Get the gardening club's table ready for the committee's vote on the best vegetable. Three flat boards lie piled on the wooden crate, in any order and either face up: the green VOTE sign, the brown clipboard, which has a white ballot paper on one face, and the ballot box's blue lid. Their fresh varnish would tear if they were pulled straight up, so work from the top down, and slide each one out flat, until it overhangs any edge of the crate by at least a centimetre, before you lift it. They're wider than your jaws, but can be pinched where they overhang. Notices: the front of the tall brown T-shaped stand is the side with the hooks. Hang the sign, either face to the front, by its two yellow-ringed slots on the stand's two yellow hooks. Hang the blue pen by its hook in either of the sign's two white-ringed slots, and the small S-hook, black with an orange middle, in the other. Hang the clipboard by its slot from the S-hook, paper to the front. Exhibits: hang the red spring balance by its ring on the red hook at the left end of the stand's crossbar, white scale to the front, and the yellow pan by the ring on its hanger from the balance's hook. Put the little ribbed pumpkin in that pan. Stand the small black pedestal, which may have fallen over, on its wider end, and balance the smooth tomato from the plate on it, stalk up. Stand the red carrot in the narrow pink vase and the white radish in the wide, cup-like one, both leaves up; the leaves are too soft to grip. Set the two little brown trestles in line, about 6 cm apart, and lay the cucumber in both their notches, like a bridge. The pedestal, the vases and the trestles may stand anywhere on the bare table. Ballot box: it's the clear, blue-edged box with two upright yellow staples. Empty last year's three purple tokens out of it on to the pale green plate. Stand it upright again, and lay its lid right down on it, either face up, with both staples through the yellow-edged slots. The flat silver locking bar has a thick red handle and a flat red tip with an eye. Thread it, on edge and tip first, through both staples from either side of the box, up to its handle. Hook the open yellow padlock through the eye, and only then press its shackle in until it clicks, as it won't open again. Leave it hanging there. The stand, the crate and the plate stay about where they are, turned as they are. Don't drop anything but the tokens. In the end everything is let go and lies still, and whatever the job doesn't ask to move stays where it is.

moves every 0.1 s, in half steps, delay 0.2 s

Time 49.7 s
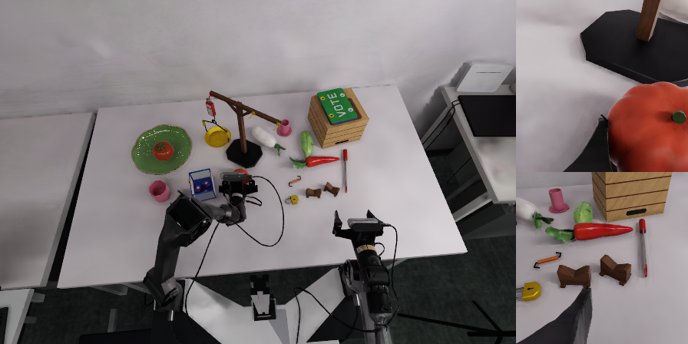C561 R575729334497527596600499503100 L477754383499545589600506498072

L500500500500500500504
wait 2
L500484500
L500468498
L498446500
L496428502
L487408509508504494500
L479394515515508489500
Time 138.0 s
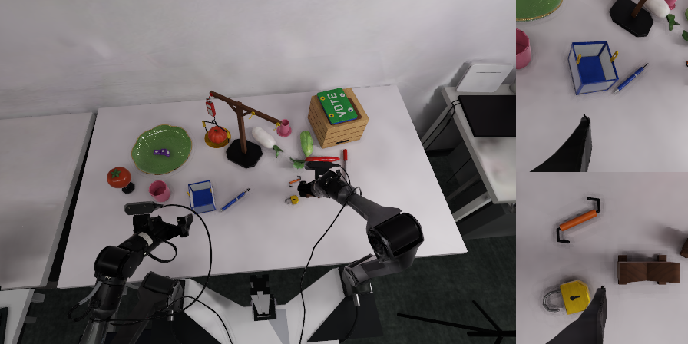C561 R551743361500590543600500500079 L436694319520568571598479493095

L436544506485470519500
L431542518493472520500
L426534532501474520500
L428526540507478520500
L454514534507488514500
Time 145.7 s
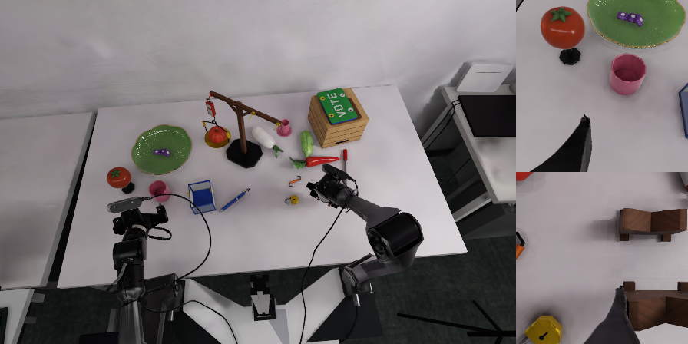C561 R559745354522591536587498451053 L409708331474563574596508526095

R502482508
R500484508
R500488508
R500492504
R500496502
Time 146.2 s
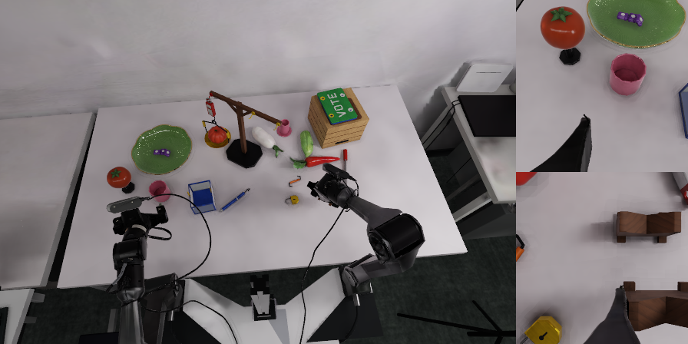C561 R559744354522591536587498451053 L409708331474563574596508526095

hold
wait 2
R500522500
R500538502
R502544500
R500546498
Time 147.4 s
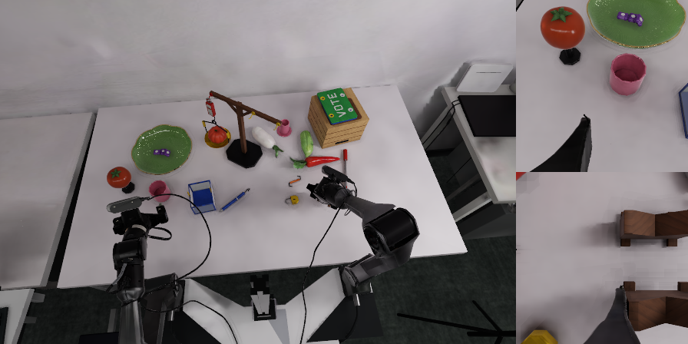C561 R560750355523590538587499450053 L409708331474563574596508526095

R500530494
R500532494
R500526494
R500520494
R502516492
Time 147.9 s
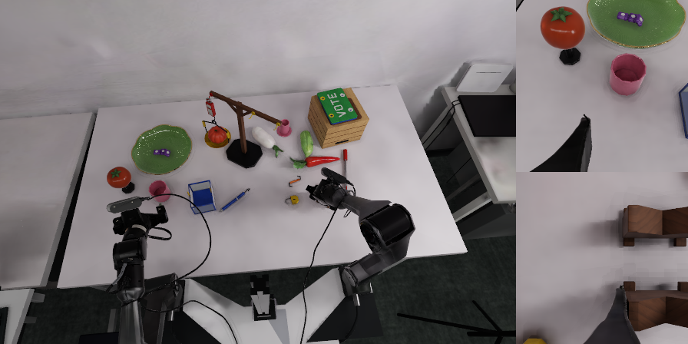C561 R560753355523590538587499450053 L409708331474563574596508526095

R502514492
R500512494
R500506496
R500504498
hold
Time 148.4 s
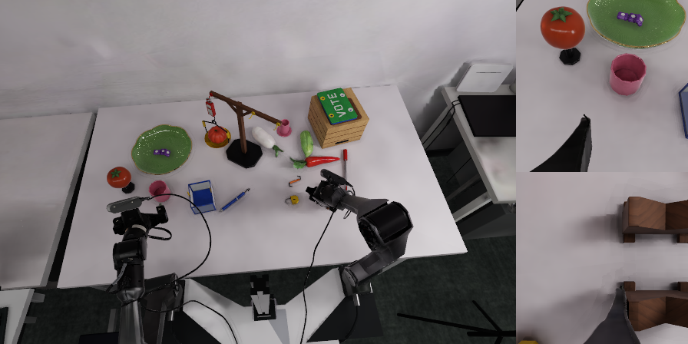C561 R560755355523590537587499451053 L409708331474563574596508526095

R500500498498500502520
R500502498498500502520
R500500498500500500517
hold
hold
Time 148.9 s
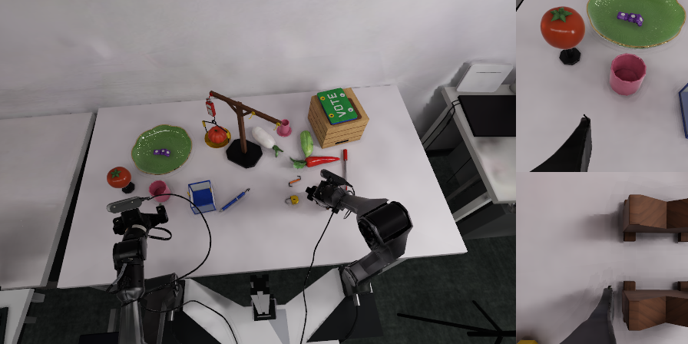C561 R559756355522590537587499451071 L409708331474563574596508526095

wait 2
R496482496
R490466491
R485436483
R481416477
R487434483
R493462490
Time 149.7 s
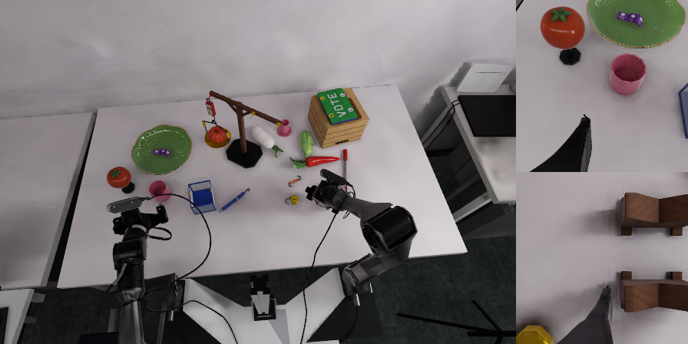C561 R558750353522590537587499450072 L409708331474563574596508526095

R496484496
R496490500
R496490502
R496490502
R498492500
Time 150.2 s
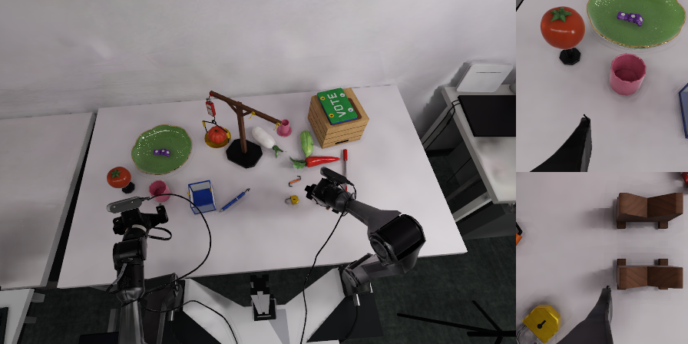C561 R557745351523590537587498450072 L409708331474563574596508526095

R498494500
hold
hold
hold
hold
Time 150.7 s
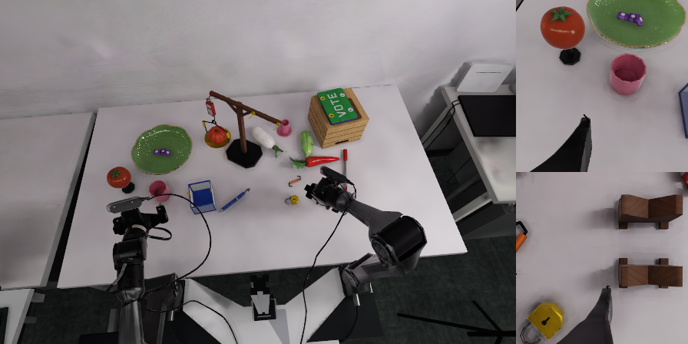C561 R557744351522590537587499450072 L409708331474563574596508526095

R494496530502490498500
R487490557504482492500
R486492565506480492500
R488494573507478488500
R490496580507474486500
R485494589509472484500
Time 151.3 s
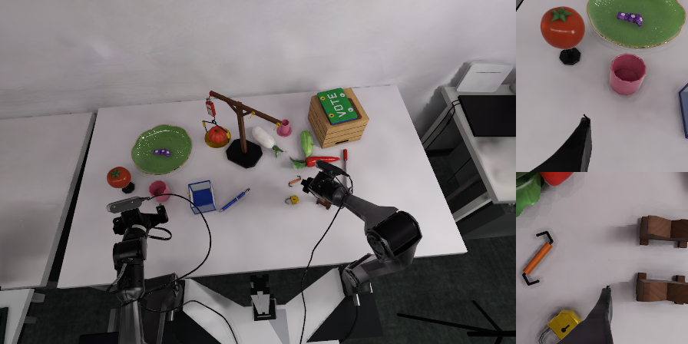C561 R555742358521589541590498457072 L409708331474563574596508526095

R488498565507478488500
R490498568507478488500
R490500576507476486500
R485498587509474484500
R485500593509472480500
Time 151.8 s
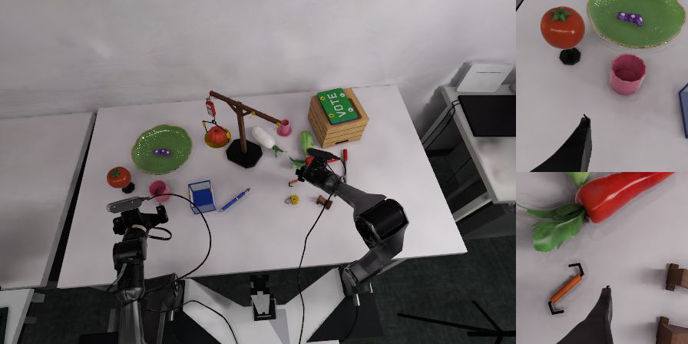C561 R552740372521585548596492472072 L409708331474563574596508526095

R485500595509470480500
R489502590509472480500
R489502592509470480500
R491504588509472480500
R492506582509474480500
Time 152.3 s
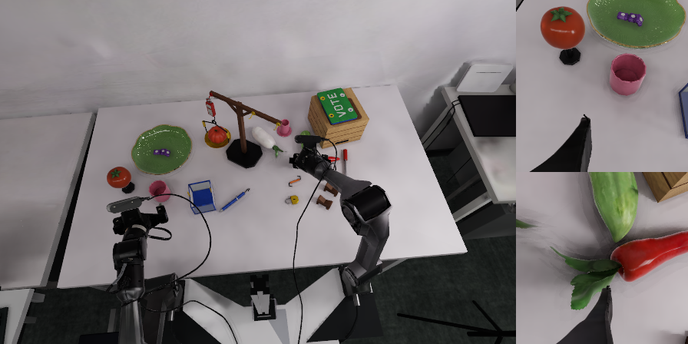C561 R549739390521580556598482489072 L409708331474563574596508526095

R495506560507482486500
R497508550505484488500
R497508546505486488500
R500508544505486488500
R500508538505488490500
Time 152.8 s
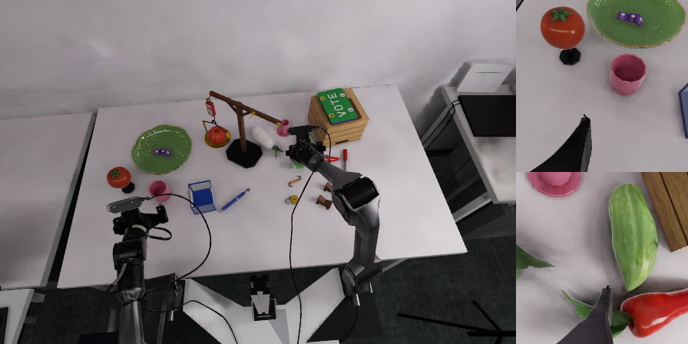C561 R547739403520575563596472502072 L409708331474563574596508526095

R500506534504490492500
R500506530502490494500
R500506528502492494500
R501508526502492494500
R501508526502492494500
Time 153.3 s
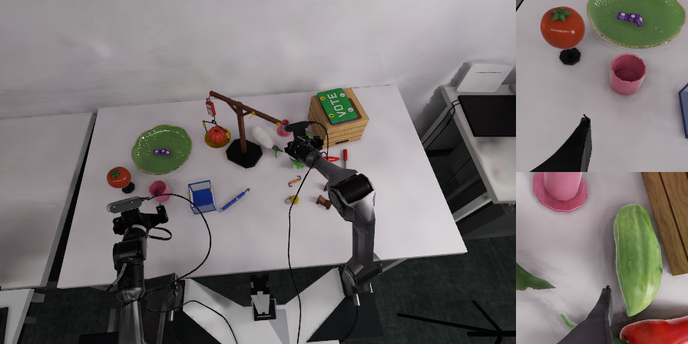C561 R546739409520573565594467507072 L409708331474563574596508526095

R503508520502494496500
R503508516502496496500
R503506512
R501506510
R502506508
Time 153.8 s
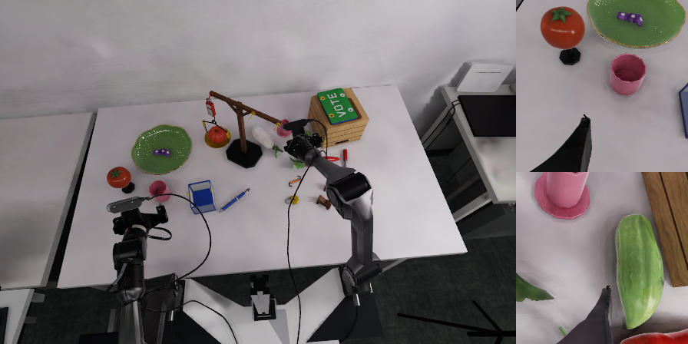C561 R546739412520572566593465510072 L409708331474563574596508526095

R504508508
R502506506
R502504504
hold
hold
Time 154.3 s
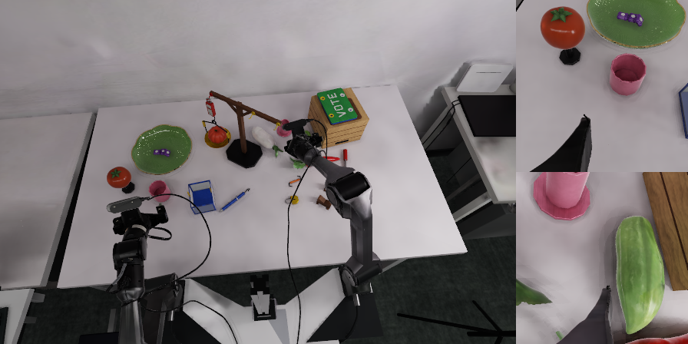C561 R546740413520572567593464511072 L409708331474563574596508526095

hold
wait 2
R507520516
R512536529
R512536531
R510532529500500502500
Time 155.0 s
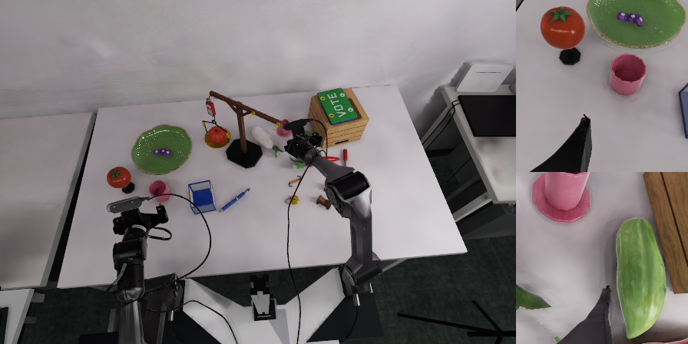C561 R547742414520571567593464511072 L409708331474563574596508526095

R507524526
R507522524
R505520520
R503514516
R503512514
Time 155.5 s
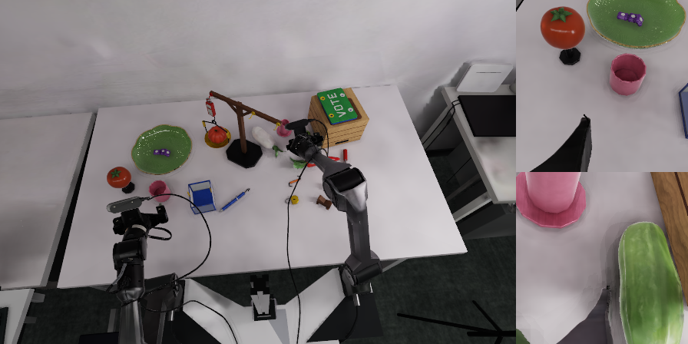C561 R549749420520572567593465511072 L409708331474563574596508526095

R503510512
R503510512
R503510512
R501506510
R502502506
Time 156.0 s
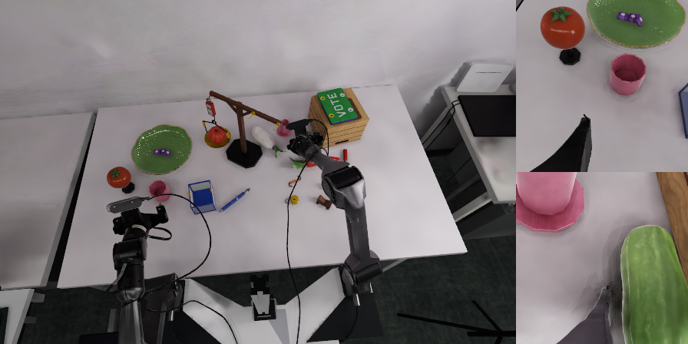C561 R550752422520572567593465511072 L409708331474563574596508526095

hold
R498496502502498500494
R498496502502498500494
R498498500500500500488
R500498498500500500488
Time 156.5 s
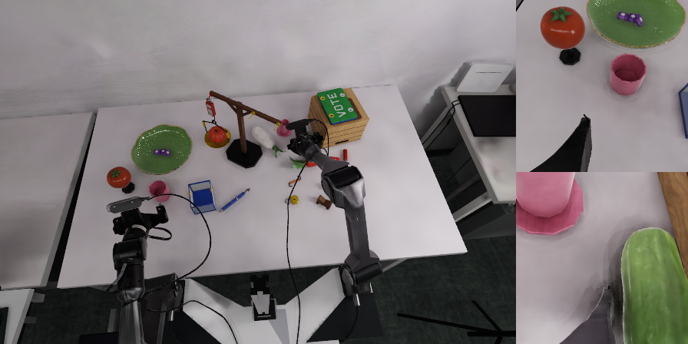C561 R550753423519572567593465511069 L409708331474563574596508526095

R500498498500500500488
R500500498500500500488
R500500498500500500488
R500500498500500500488
R500500498500500500488
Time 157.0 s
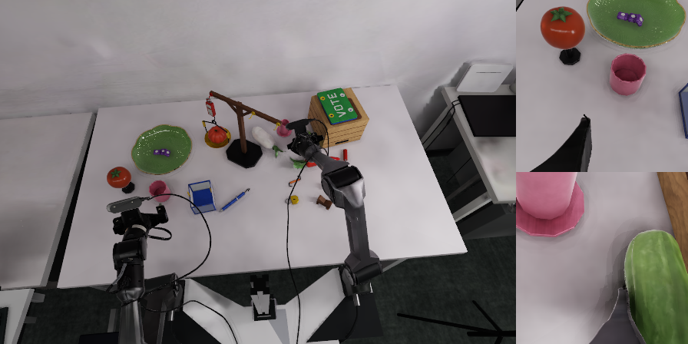C561 R550753424519571567593465511049 L409708331474563574596508526095

R500500498500500500488
R500500498500500500488
R500500498500500500494
R500500498500500500494
R500500498500500500494
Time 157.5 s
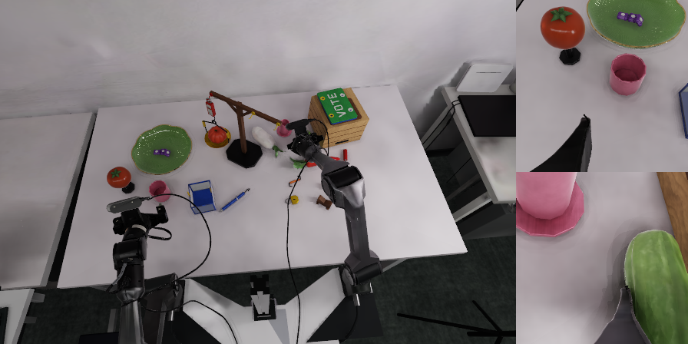C561 R550753424519571567593465511046 L409708331474563574596508526095

R500500500500500500504
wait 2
R500484500
R500468500
R498446496
R496426494500502500500
R498416468500514502500
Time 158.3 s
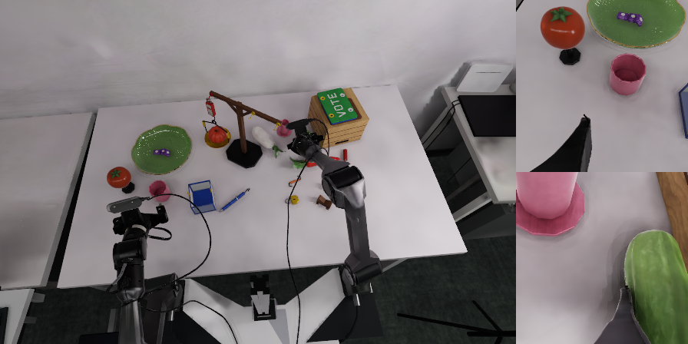C561 R550752423519572567593465511046 L409708331474563574596508526095

R499416440500524506500
R501436418500530506500
R503460410498532506500
R507478410498530504500
R511488412498528502500
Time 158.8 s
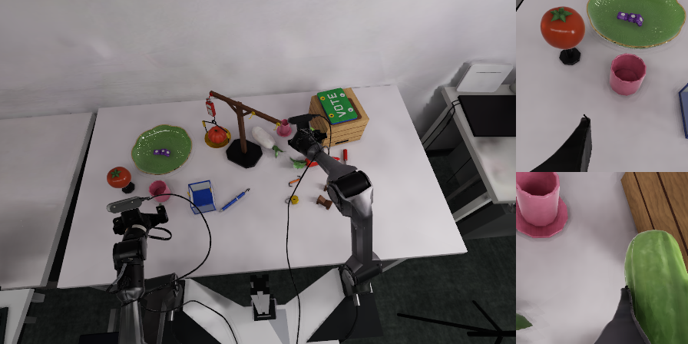C561 R550737414525572565594467500046 L409708331474563574596508526095

R513492413500528500500
R515492413500526498500
R519496413500526498500
R523498413500526496500
R525500415502524496500
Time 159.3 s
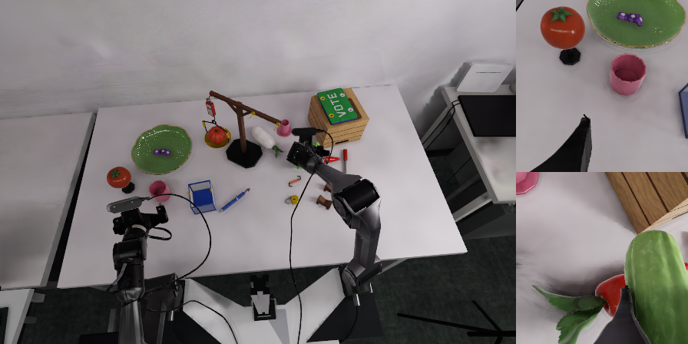C561 R552735395536574558593468483046 L409708331474563574596508526095

R529500415504524494500
R533498418506524494500
R532496424506522494500
R525496447504516494500
R524494457504514494500
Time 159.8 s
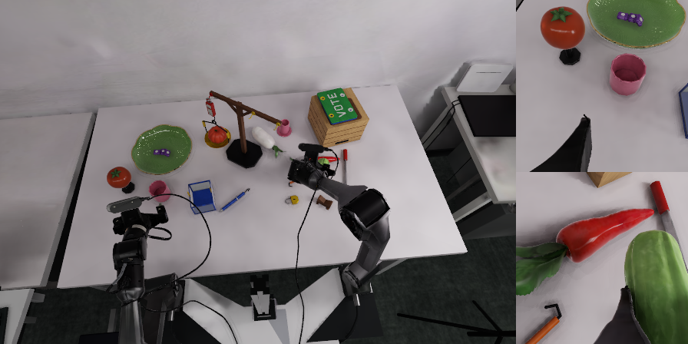C561 R556736376546572552589467468046 L409708331474563574596508526095

R522492463506512494500
R524490463506512492500
R522490469506510492500
R517490475504508494500
R515492479502506494500
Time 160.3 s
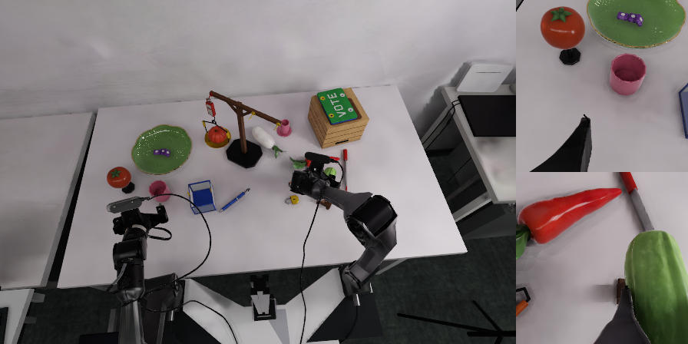C561 R560736367552569550585466459046 L409708331474563574596508526095

R513492481502506494500
R513492481502506494500
R513492483504506496500
R513492485504506496500
R511492489502504496500
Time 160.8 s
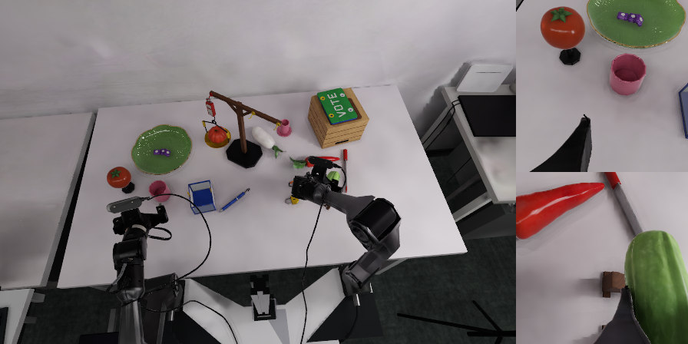C561 R562736363555568549582466455046 L409708331474563574596508526095

R508492494
R506494496
R506494498
R506494498
R504494498
R504494498
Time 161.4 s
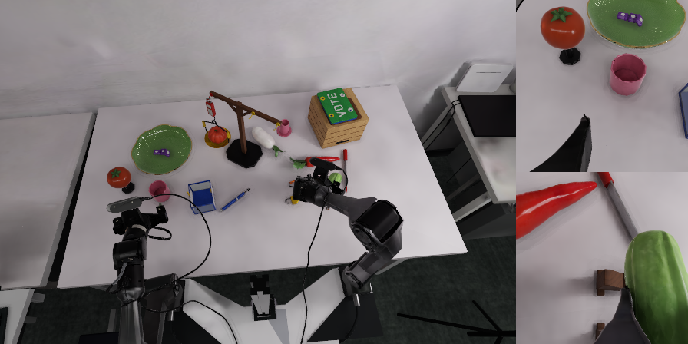C561 R563735362556567549582466453046 L409708331474563574596508526095

R502496500
hold
hold
hold
R500518500
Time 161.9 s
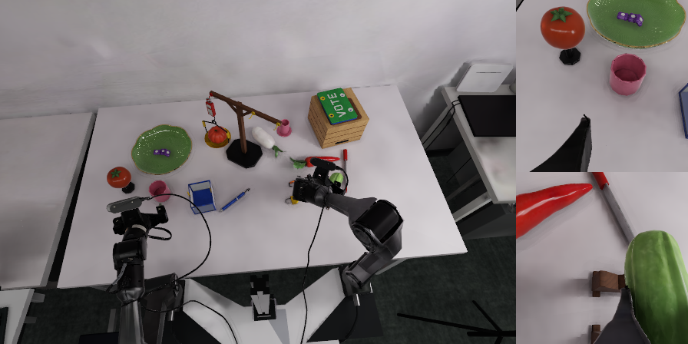C561 R564735361557566549581465452046 L409708331474563574596508526095

R500532502
R500540502
R496544502
R496540500
R498536500
R498534500
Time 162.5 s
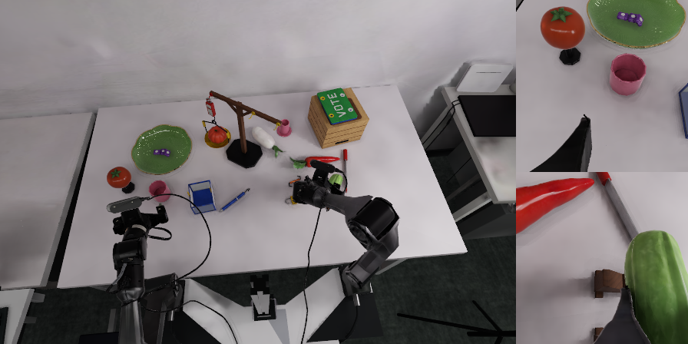C561 R564739362558565549581465452046 L409708331474563574596508526095

R498528500
R498528500
R498528498
R498530498
R498524498
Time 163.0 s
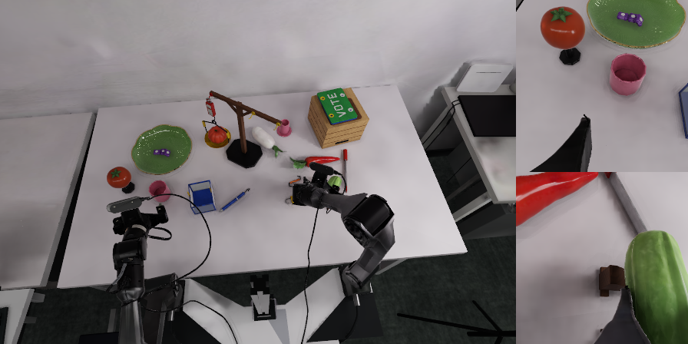C561 R564742362557565549581465452046 L409708331474563574596508526095

R498518498
R498514498
R500514498
R500514498
R500510498
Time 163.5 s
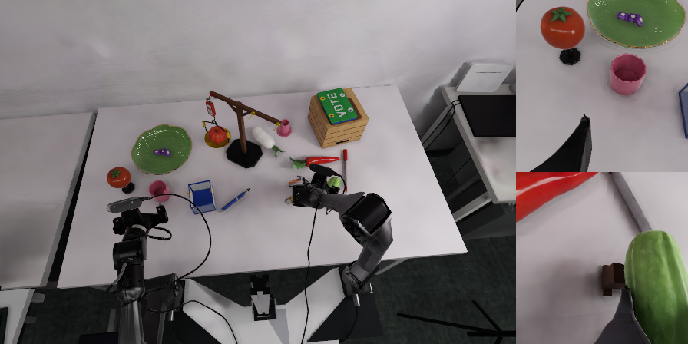C561 R564744362557565549581465452046 L409708331474563574596508526095

R500506498
hold
hold
R500502500500500500524
R500502500500500498524
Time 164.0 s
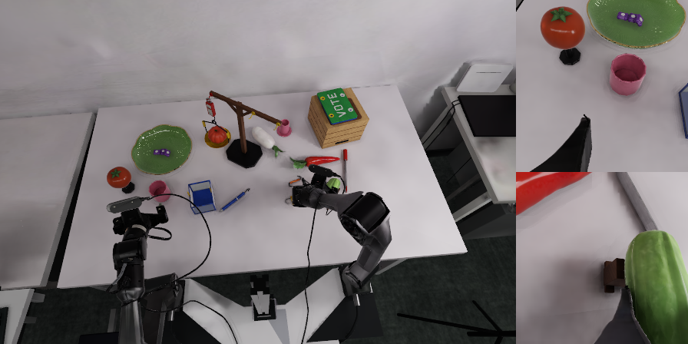C561 R564746361557566549581465453046 L409708331474563574596508526095

R500500500500500500515
hold
hold
hold
hold
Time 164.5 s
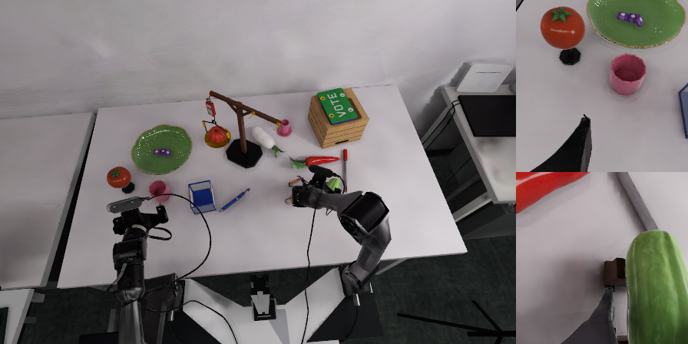C561 R564746361557566549581465453069 L409708331474563574596508526095

R492490496
R483480489500498504500
R473468482500496508500
R467456476501496510500
R461446472501494512500
R456440468501494512500
R469456476501496510500
R485474485
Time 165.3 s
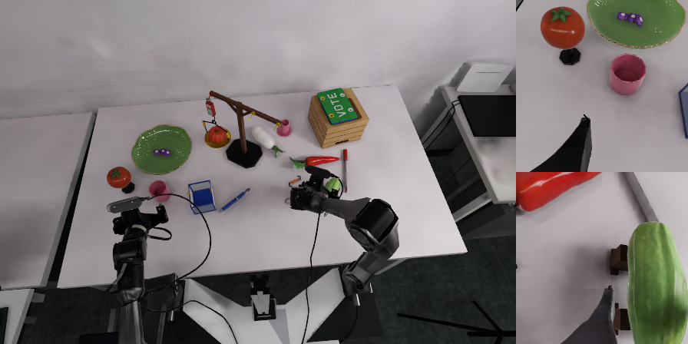C561 R558740358551569552585470456069 L409708331474563574596508526095

R494488494
R498492498
R498492498
R498492498
R498494498
R498496500
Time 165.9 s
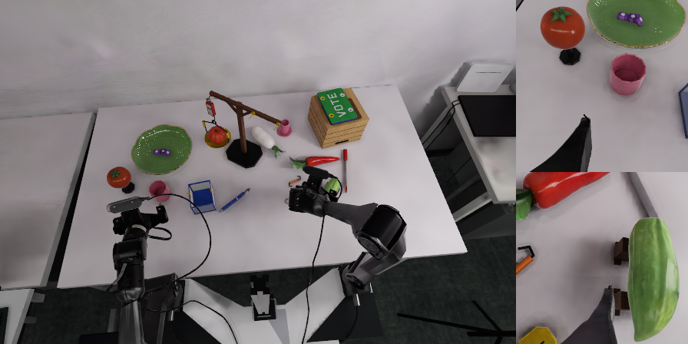C561 R555736356548570553586473457069 L409708331474563574596508526095

hold
hold
hold
hold
R486472507499504512511
R471444516499510526511
